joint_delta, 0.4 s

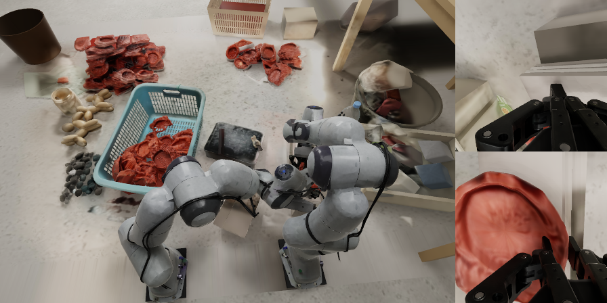R joints -8 3 -2 -140 0 117 3, 353 -369 129, -43 7 -90, 24 97 -4, 23. L joints -56 29 -17 -116 -12 173 -34, 216 -380 139, 1 -51 -86, 42 78 -46, 0. Camera -189 11 1248, 53 -2 -85, -8 -100 -3

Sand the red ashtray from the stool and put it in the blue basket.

R498491499499503489496478 L498510501501501495500501
